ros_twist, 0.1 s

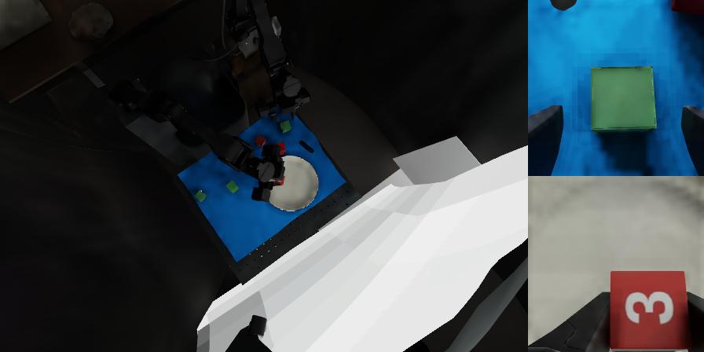R 573 26 67, 49 43 -76, 67 -75 0, 26. L 407 174 46, 55 -17 -82, -29 -96 1, 53. Camera 681 -114 1046, -15 10 -98, 58 82 0

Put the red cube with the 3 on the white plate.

right_twist: {linear: {x: -0.004, y: 0.002, z: -0.037}, angular: {x: 0.00, y: 0.00, z: 0.00}}
right_gripper: {position: 0.015}
left_twist: {linear: {x: 0.015, y: -0.004, z: -0.014}, angular: {x: 0.00, y: 0.00, z: 0.00}}
left_gripper: {position: 0.053}
